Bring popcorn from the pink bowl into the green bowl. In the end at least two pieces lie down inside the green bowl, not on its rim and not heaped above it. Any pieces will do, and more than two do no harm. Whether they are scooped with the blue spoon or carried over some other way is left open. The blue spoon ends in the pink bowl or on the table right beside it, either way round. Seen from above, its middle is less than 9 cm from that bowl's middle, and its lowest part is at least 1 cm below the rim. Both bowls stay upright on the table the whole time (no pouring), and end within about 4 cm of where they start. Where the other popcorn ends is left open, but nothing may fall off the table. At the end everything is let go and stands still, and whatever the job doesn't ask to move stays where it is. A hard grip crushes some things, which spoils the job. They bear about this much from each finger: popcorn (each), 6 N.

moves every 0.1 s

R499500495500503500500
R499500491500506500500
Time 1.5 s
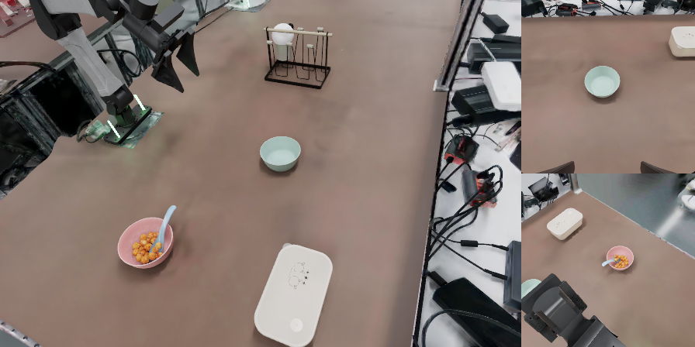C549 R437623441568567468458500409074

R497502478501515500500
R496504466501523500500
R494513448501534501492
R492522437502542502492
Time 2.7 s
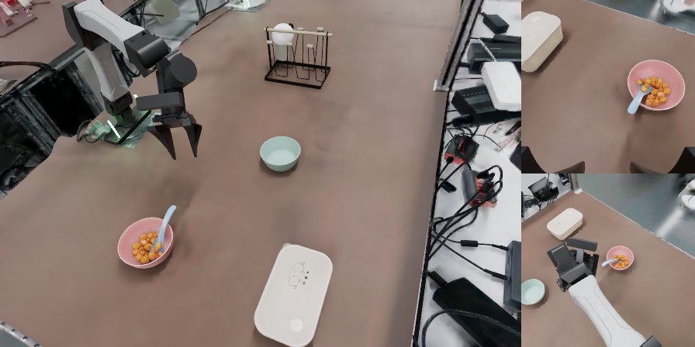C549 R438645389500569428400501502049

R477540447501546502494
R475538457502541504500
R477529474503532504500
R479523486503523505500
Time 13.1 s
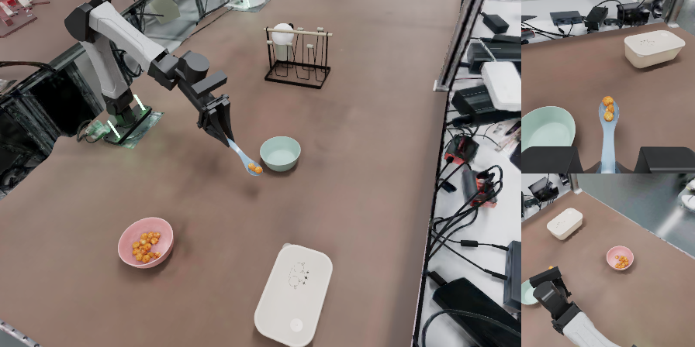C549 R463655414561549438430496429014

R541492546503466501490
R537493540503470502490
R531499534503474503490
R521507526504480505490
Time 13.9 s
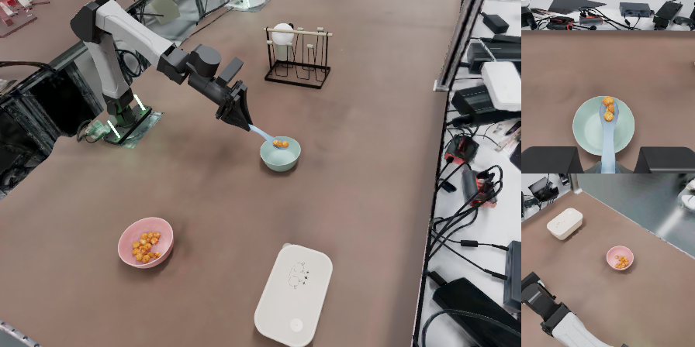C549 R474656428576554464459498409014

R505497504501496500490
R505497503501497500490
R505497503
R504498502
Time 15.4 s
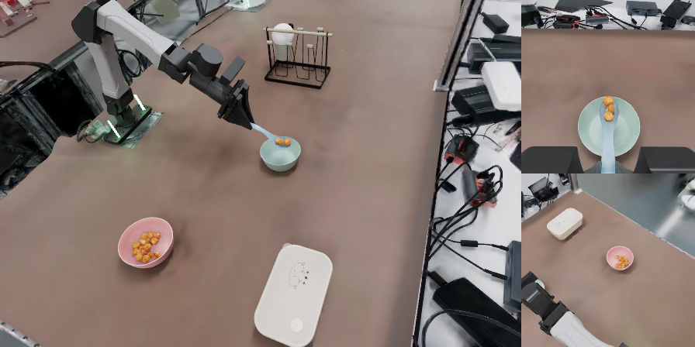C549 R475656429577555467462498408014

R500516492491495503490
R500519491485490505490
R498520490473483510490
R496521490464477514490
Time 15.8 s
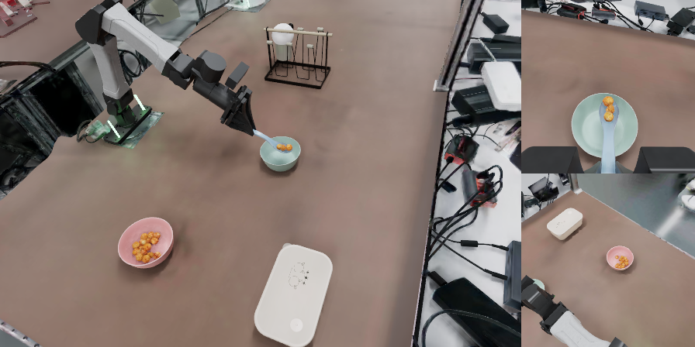C549 R475661427577555467473482405014

R496516489456472517490
R497510489452470518490
R499503488449468519490
R500497486448468519490
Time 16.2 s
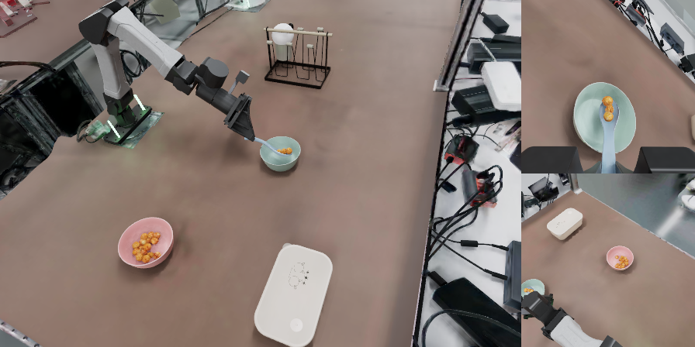C549 R474665424578555469504447415014

R500494486447468519490
R501492488446468520490
R501493491449470519490
R501494493452472518490
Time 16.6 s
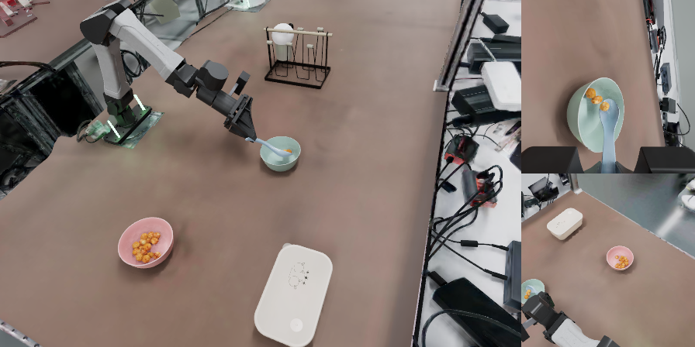C549 R474663419578554469542417462014

R501495494462478514490
R500496495470484511490
R499497496481490506490
R497499497488495503490
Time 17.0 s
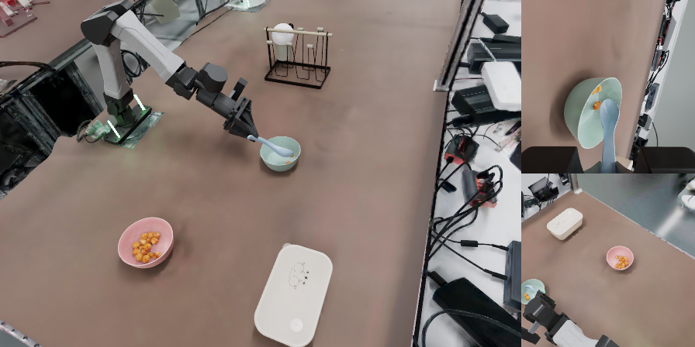C549 R475661418579553469554416493014

R496502498494498502490
R495503498496500501490
R495503498
R495503497
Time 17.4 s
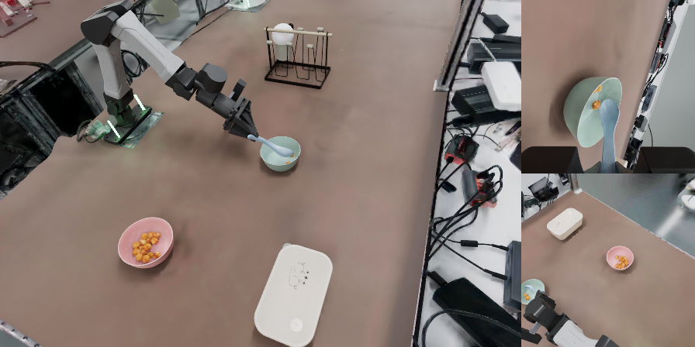C549 R475661418579553469555416497014

R495503498
R497501498
hold
hold
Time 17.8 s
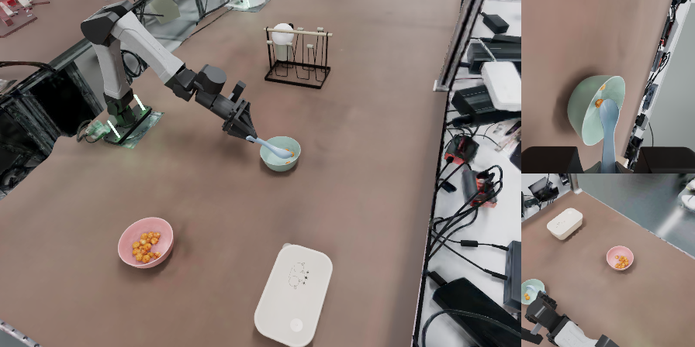C549 R474661417578553467555417498014

hold
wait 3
R500493500502501499490
R500486500503502499490
R498474499510506496490
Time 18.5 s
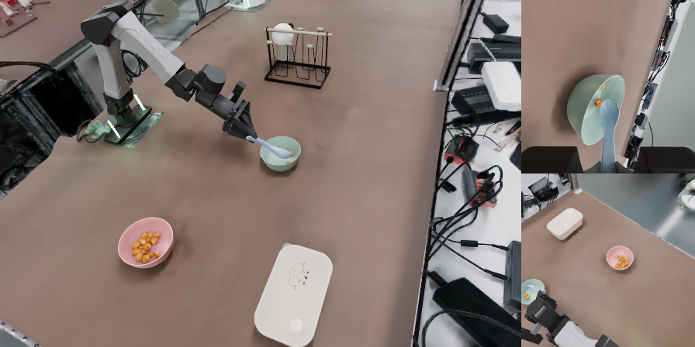C549 R474662417578553467555417497014

R497462498516511493490
R487453489524521487490
R477451481530528483490
R455465468535537481490
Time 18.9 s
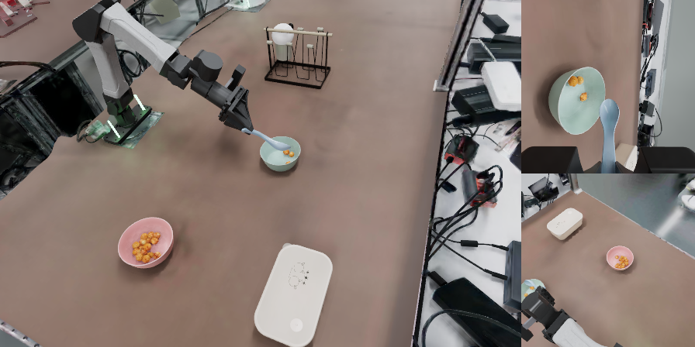C549 R471651415578551464543414471014

R438481458538544481490
R426493453540548480490
R422499454539549478490
R421503456538549474490
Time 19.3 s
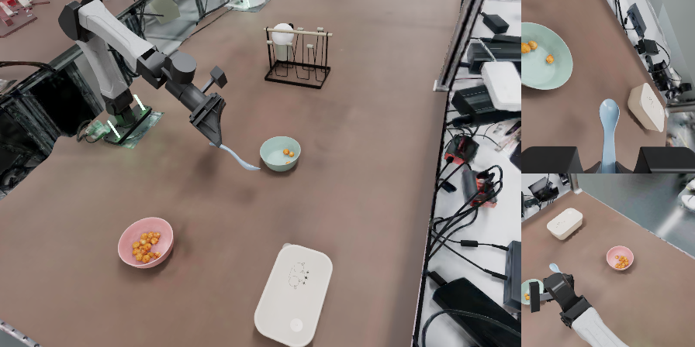C549 R454648401569552449509424435014

R421506458536549472490
R423508460534549470490
R427507461532548468490
R430505463529547465490
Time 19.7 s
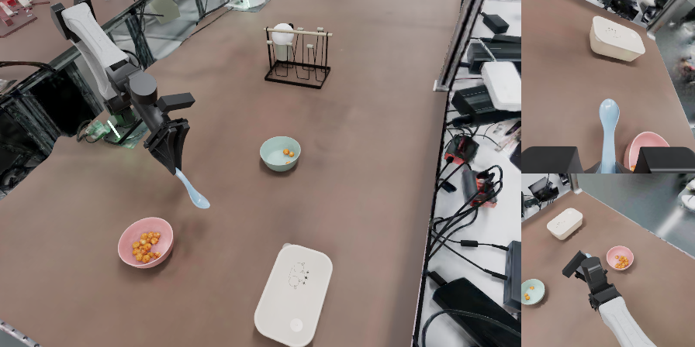C549 R429650385550554433453452426014

R432503463526546464490
R443503467520540467490
R453504470516534471490
R473510478510522479490
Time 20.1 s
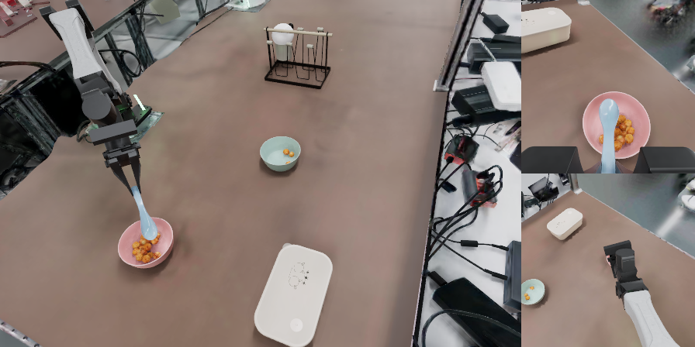C549 R406653371530557424412487455014

R485515485507514485490
R497518492503506490490
R503521496501503493490
R504523498501501495490
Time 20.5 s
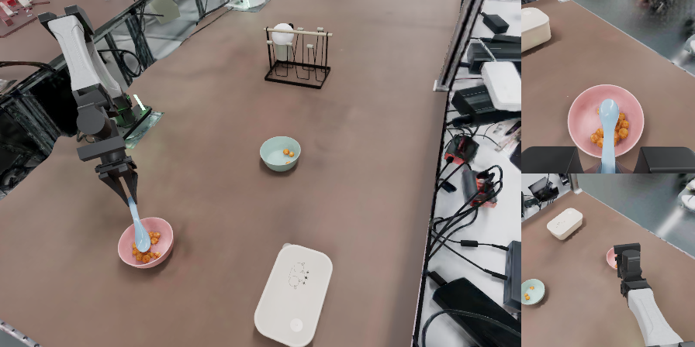C549 R403660369527558423407495463014

R503523498501500496490
R503515497500500496490
R503509496499500496490
R503504496498500496490
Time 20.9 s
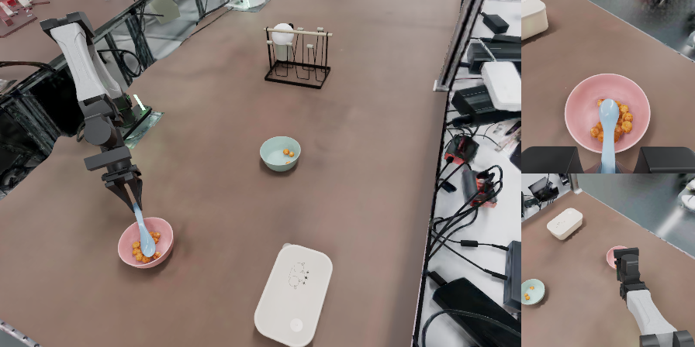C549 R404666369528559424407495463014

R503503496499500496490
R502502498500500497490
R502501498500500497490
R502501499500500497490
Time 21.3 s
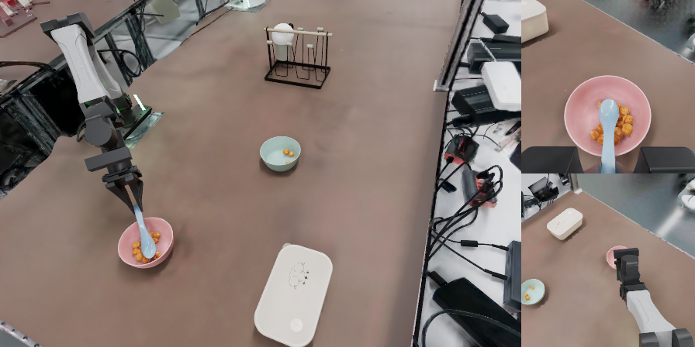C549 R404666369528558423407496463014

R501501499501500497490
R501501500501500497490
hold
hold
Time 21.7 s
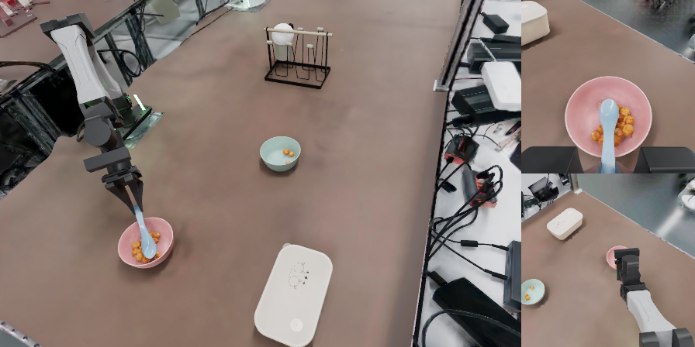C549 R404666368529557423407498463014

hold
hold
hold
R500501500500501500521
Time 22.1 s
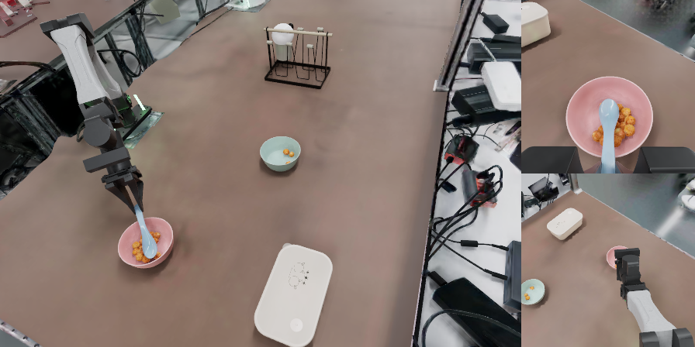C549 R404666368530557424407499463014

R499501500500501500521
R499501500500500501520
hold
hold
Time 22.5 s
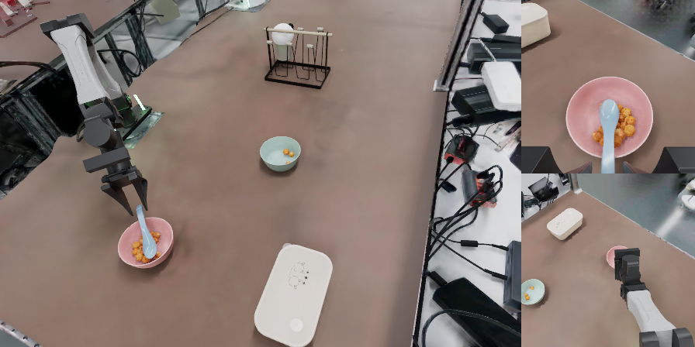C549 R405666368530557423407499463035

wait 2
R498492505500500501510
R497484509500500500510
R493473518500500500505
R491462527
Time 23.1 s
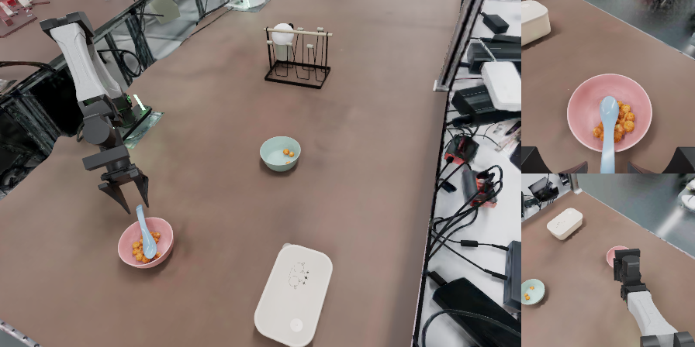C549 R404664371530558424407499463044

R490458528
R490462527
R492478522
R493492519504500502500
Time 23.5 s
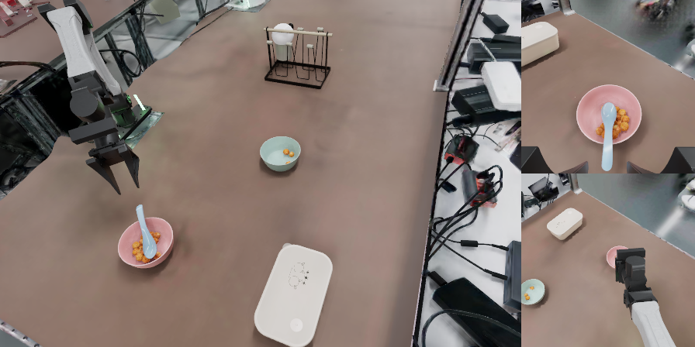C549 R402652376531554422407499463043

R495500515505500502500
R496501511504500502500
R498497508
R498494506
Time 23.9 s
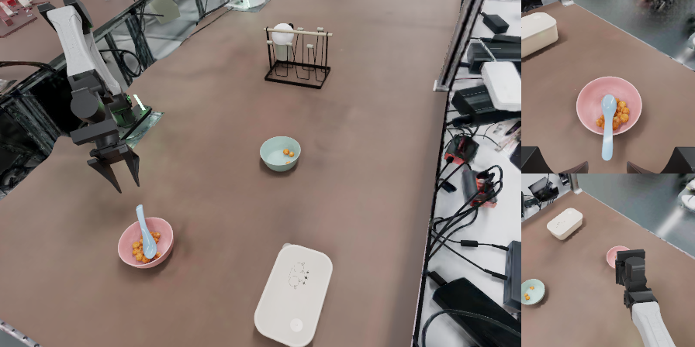C549 R401654378530558424407499463043

R499493505
R499493505
R499492504
R500493502
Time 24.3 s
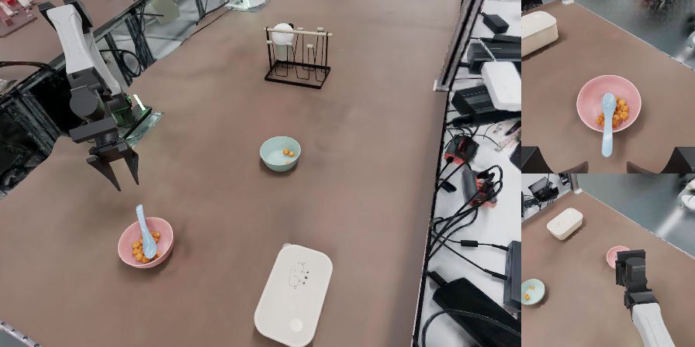C549 R400653379529558424407499463043

R500496501
hold
hold
hold
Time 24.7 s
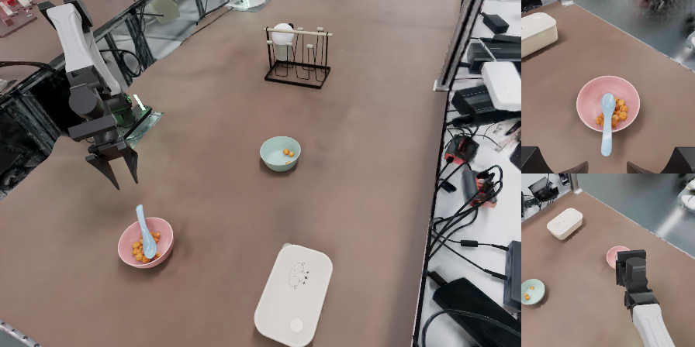C549 R400652379529558424407499463043

hold
hold
hold
hold
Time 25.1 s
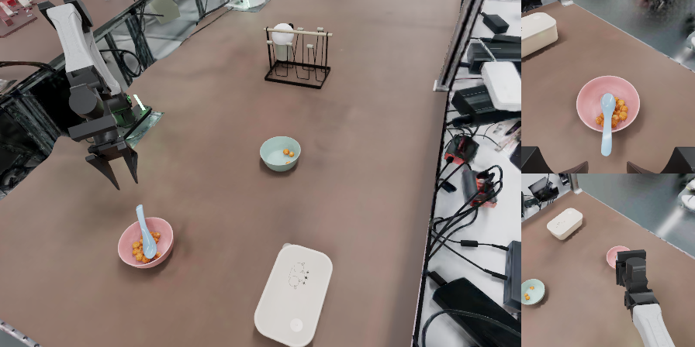C549 R400652379529558424407499463043

hold
hold
hold
hold
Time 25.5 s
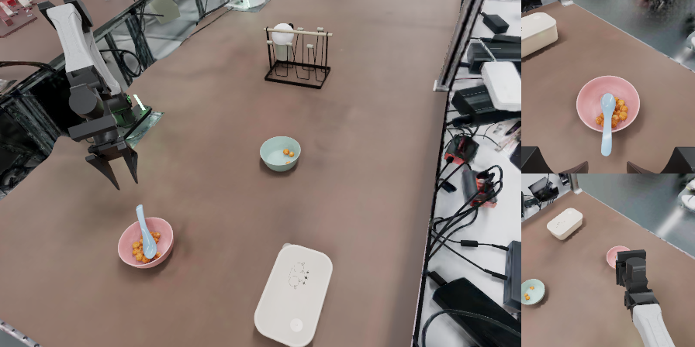C549 R400652379529558424407499463043

hold
hold
hold
hold
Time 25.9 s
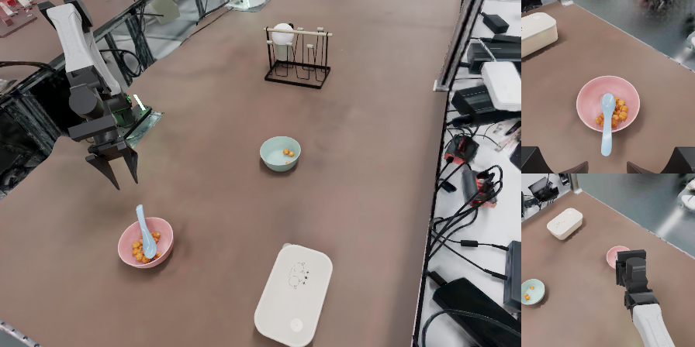C549 R400652379529558424407499463043

done
